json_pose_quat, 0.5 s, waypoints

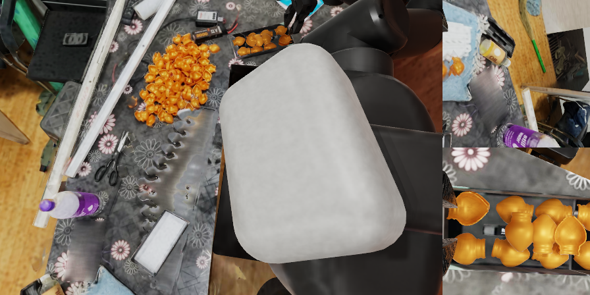R -5 -660 62, 11 5 -99, 43 -90 0, 34. L 377 441 252, 75 -33 -57, -39 -92 1, 92. Camera 161 42 900, 3 -23 -97, -99 -14 0
{"right": {"position": [-0.005, -0.660, 0.062], "rotation": [0.013, -0.973, -0.223, -0.058], "gripper": 0.034}, "left": {"position": [0.377, 0.441, 0.252], "rotation": [0.097, 0.869, -0.176, 0.452], "gripper": 0.092}}

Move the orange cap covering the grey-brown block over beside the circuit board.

{"right": {"position": [0.032, -0.681, 0.083], "rotation": [-0.001, -0.975, -0.221, 0.000], "gripper": 0.033}}
